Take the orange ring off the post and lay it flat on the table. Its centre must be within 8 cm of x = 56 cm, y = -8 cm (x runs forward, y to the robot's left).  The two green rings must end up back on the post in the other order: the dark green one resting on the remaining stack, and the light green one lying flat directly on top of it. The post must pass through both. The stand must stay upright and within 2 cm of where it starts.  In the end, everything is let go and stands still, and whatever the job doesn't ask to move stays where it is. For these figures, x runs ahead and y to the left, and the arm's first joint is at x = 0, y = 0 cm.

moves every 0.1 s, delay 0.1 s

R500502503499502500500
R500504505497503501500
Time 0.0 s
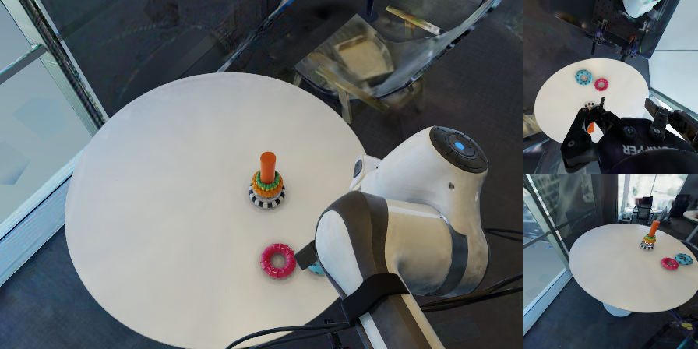C560 R527670305470595498420474446087e553590187

R500510513494508501500
R500516520490512502500
R500521531486516503500
R500524540484519504500
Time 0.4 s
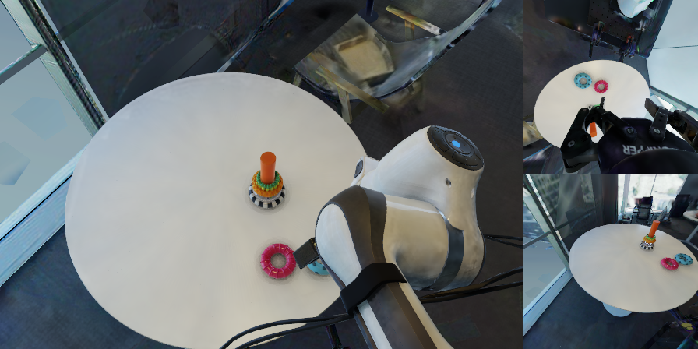C560 R526672306469595495417470454087e552589191

R501526546483520504500
R501527549482521503500
R500528550481521502500
R500527549480521502500
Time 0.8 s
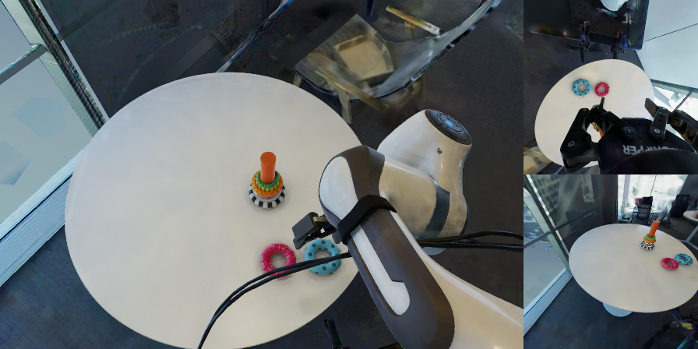C560 R526680315462591487412460476087e548585208

R500527548480520503500
R500526546479520503500
R501525545479520503500
R501525545480520503500
